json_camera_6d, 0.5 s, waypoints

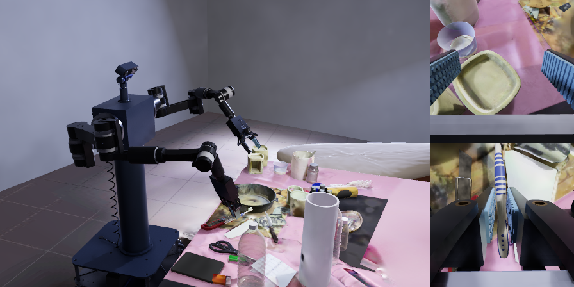R 83 286 1611, 31 77 55, 64 26 -72, 11. L 209 36 2081, 56 81 -17, -62 28 -73, 82. Base. Camera 880, 0 -94 -34
{"right": {"position": [0.083, 0.286, 1.611], "rotation": [0.706, -0.578, 0.411, 0.637, 0.264, -0.724], "gripper": 0.011}, "left": {"position": [0.209, 0.036, 2.081], "rotation": [0.551, -0.512, -0.659, -0.621, 0.276, -0.734], "gripper": 0.082}, "base": [0.000, 0.000, 0.000]}

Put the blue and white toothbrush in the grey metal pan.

{"right": {"position": [0.065, 0.189, 1.677], "rotation": [0.696, -0.584, 0.417, 0.646, 0.257, -0.719], "gripper": 0.007}, "left": {"position": [0.209, 0.036, 2.081], "rotation": [0.551, -0.512, -0.659, -0.621, 0.277, -0.734], "gripper": 0.084}, "base": [0.000, 0.000, -0.001]}
